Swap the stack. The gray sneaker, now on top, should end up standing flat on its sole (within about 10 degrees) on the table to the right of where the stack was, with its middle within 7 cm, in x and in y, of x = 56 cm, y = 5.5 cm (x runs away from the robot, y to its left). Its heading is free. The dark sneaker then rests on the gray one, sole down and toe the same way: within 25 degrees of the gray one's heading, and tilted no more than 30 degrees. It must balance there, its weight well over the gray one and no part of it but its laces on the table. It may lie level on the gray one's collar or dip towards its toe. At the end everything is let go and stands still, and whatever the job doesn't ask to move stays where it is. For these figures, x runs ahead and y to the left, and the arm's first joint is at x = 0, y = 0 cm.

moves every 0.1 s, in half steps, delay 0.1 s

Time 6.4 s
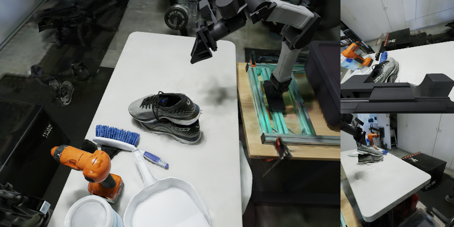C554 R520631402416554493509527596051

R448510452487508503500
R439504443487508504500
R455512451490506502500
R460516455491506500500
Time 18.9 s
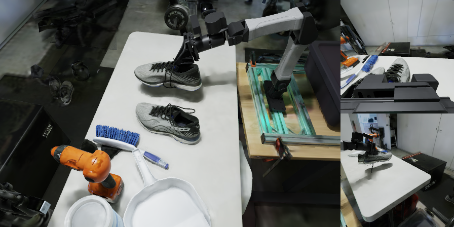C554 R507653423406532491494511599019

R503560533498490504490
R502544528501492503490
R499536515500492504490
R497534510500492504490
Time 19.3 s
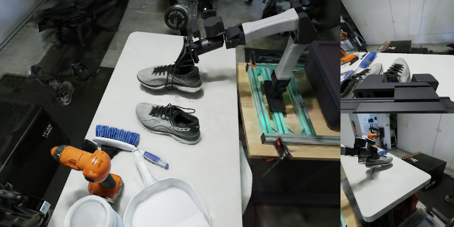C554 R508661428406533488491513599019

R498542508500492504490
R500542509
R500544509
R500544509
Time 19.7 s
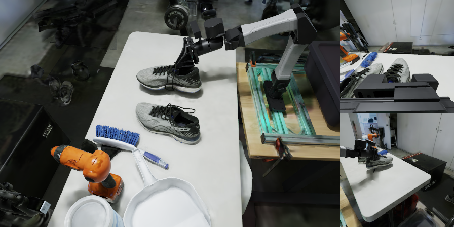C554 R508662429406530485489513599019

R498546508
R499548511
R499552511
R500554509
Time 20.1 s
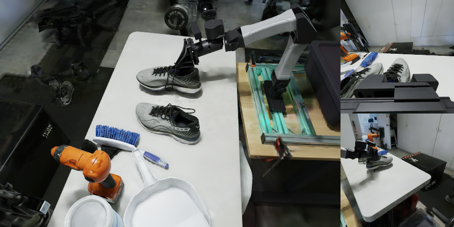C554 R508663429406529485488513598019

R499554506501498494490
R499552506501498494490
R499548506501498494490
R499548506501498494490
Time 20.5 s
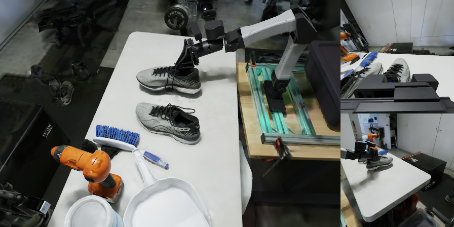C554 R508664429405528485488513598019

R499550506501498494490
R499550506501498494490
R499546506502498492490
R500534504501500494490
R501514503
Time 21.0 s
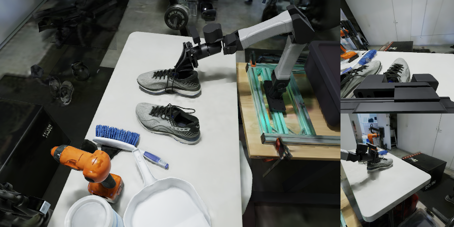C554 R508669430406531484488513598019

hold
R500494500
R500494500
R500494500
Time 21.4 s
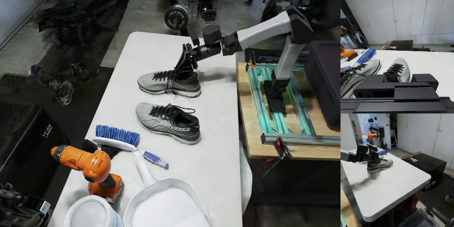C554 R508671430406531484488513598019

R500494500
R500496500
R500496500
R500496500
R500496500
R500496500
R500496500500500500514
R500496500500500500510
R500496500500500500510
R506508501
R511524501499500488500
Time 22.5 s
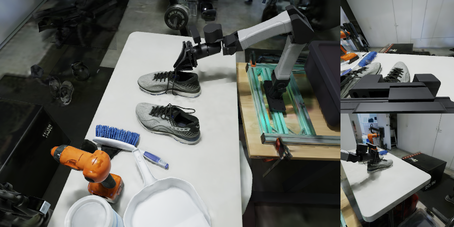C554 R507667430405526484487512598027

R512530499498500486500
R512530499498500486500
R511528501500500487500
R513502505499500488500
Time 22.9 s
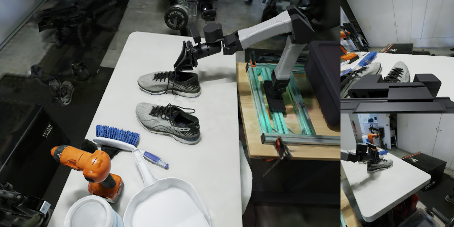C554 R507667430405527484487512598027

R516472508499500493500
R523428512499500497506
R529392513500500500506
R534392481499510497507
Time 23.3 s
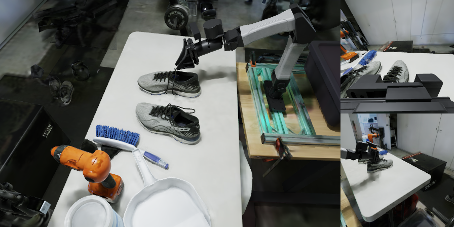C554 R509663432406531484488513598032

R539416450500518491500
R538476425498526481505
R531526412497530474500
R523554431496536473500
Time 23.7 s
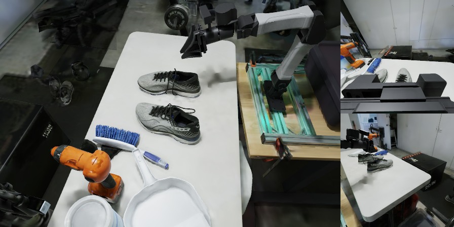C554 R513644422405528488491513599037

R520554447497542474500
R514544449499546479500
R509538446500544482500
R511538438500544482506
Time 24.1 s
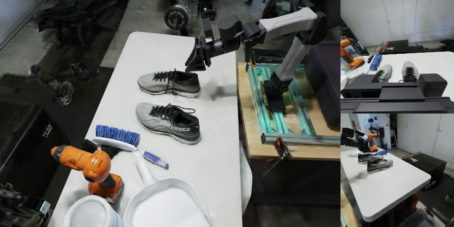C554 R517648408407537500506515599038

R513542439500544482506
R514542442502546483500
R516544441502544483500
R517542439505544482500
